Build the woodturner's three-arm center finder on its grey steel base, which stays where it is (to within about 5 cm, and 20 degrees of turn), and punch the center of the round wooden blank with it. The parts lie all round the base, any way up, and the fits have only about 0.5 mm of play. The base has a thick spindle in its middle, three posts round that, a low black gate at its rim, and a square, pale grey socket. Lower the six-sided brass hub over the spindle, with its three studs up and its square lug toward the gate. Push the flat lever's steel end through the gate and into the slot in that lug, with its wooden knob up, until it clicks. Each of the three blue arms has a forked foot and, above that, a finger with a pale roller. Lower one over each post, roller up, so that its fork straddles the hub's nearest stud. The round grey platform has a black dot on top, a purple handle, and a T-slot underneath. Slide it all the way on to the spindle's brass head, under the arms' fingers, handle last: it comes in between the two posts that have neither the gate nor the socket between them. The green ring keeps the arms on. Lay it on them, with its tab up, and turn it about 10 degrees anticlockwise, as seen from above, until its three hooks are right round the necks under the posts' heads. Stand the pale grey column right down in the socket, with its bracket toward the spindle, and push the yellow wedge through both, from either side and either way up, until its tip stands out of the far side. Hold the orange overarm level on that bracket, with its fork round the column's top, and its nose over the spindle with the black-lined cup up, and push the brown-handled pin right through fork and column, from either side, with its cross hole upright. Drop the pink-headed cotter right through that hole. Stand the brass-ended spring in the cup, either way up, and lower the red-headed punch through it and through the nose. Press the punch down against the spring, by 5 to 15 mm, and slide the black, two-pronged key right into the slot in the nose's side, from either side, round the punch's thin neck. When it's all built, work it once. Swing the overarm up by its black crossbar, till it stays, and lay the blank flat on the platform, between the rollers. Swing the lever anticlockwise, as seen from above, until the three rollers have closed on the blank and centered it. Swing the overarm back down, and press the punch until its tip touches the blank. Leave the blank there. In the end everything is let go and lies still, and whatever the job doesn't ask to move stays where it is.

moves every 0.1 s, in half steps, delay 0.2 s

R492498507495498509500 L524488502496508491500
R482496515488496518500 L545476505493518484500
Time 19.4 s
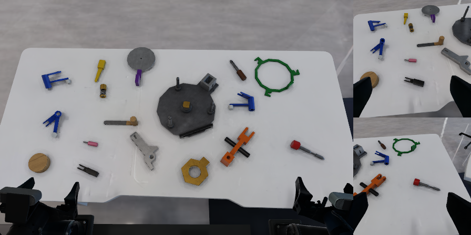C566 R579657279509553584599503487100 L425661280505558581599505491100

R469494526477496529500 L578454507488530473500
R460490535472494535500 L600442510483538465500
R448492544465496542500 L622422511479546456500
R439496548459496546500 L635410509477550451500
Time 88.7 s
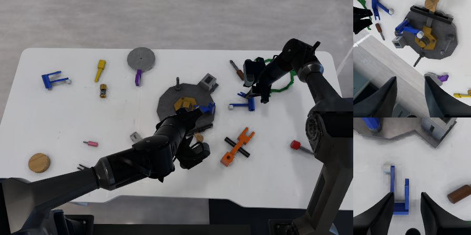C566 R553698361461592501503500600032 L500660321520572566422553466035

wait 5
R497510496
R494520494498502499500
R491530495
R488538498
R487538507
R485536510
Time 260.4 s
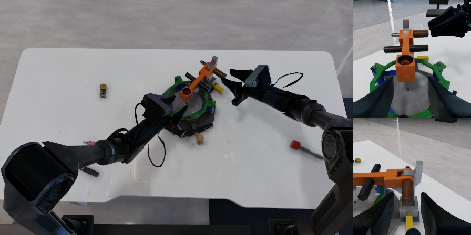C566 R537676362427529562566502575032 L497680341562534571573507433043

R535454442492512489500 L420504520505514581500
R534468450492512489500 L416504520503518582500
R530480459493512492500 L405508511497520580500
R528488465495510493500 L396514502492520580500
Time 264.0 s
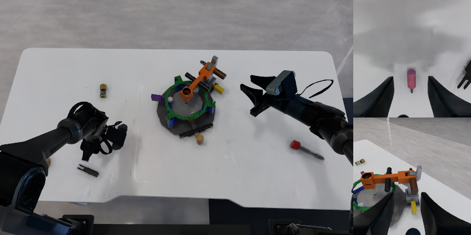C566 R544663349435535567572501569032 L431708320476597506478500402043

L491516500
L492512498
L494508499
L497504498
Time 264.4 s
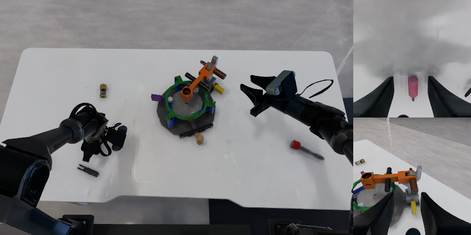C566 R544663349435535567572501569032 L430711321476597506478501402043

L497502498
L497500498
L497500498
L497500498
L497502498
hold
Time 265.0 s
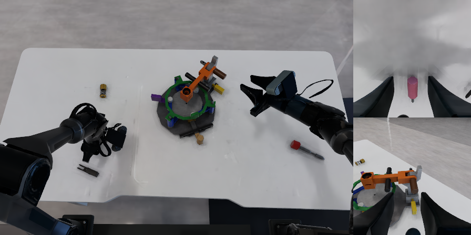C566 R544663349435535567572501569032 L430712320476597506478501403043

hold
hold
hold
L500500500501498498460
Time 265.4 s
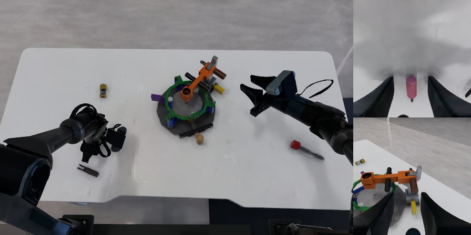C566 R544663349435535567572501569032 L429712320475597506477500403043

L500500500501498498460
L500500500500498500472
L500498500500500500489
L500498500500500500489
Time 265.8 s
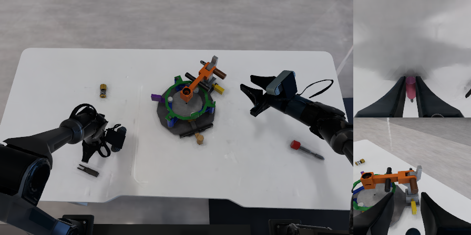C566 R544663349435535567572501569032 L429712320475597506477501403012

L502500501500500500489
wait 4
L501476503
L499456502
L514436524510496494490
L529426543519492490490
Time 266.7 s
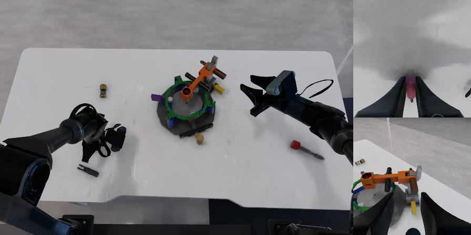C566 R544663349435535567572501569032 L429710321475597507478501403012

L554428576534482480490
L573432600545476472490
L591430612553472463490
L600426620556472458490
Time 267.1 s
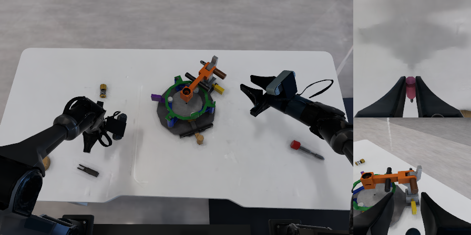C566 R544663349435535567572501569032 L435700331481596519486516402012

L609422618552474451490
L612420612550474448490
L615418603545476443490
L618414596543476439490
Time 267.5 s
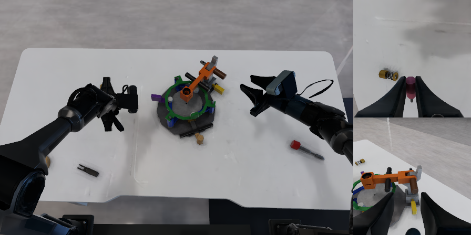C566 R544663349435535567572501569032 L451688350498589545508545411012

L624410590539478435490
L630410584536480431490
L636412576531484423490
L642414570527486419490
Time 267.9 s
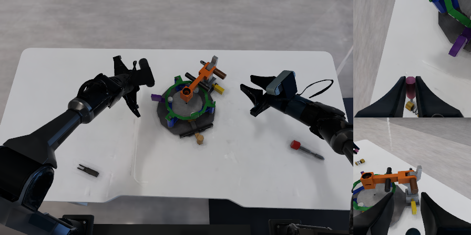C566 R544663349435535567572501569032 L470676365518574565537556426012

L648422559520488415490
L653430551513490411490
L647442536507494413490
L637450526503498417490
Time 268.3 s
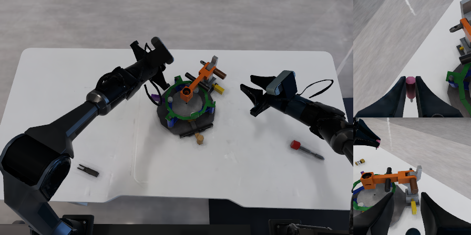C566 R544663349435535567572501569032 L492667376540553575565541436012

L618458515501502425490
L605464508498504430490
L574488502499506452490
L548510499501504469490
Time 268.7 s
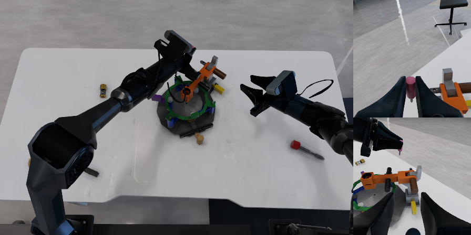C566 R544663349435535567572501569032 L512664380556534575577510438012

L526520498504502484490
L515520497505502491490
L509508496505502496490
L507496495505502496490
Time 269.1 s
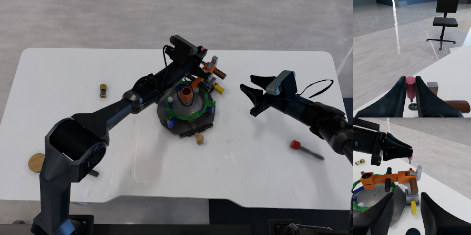C566 R544663349435535567572501569032 L517669380560528575578500437012

L506486497505502496490
L506484497
L506486497
L506486497
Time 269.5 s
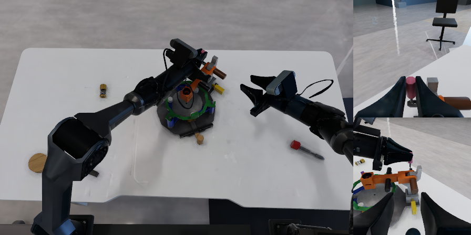C566 R544663349435535567572501569032 L517670380561527575577500437012

L505488498
L504492497
L504492497
L503494499
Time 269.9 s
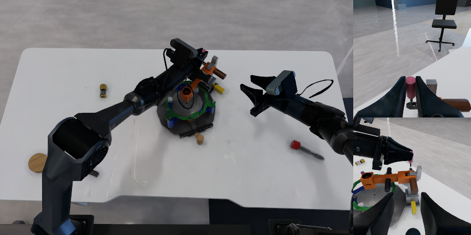C566 R544663349435535567572501569032 L518670380561526575577500436013

L500496500
L500496500
L500496500
L500496500
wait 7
L500502500
L503504499
L503508499
L503512499
L502514501
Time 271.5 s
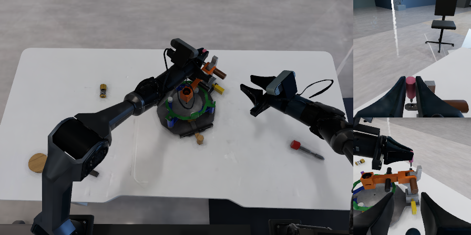C566 R544663349435535567572501569032 L518669380562525575577500436013

L500518500
L500522500
L500526500
L500528500
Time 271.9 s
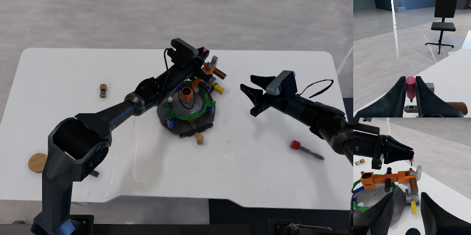C566 R544663349435535567572501569032 L518668380562524575577500436013

L500528500
L500526500
L500524500
L500522500
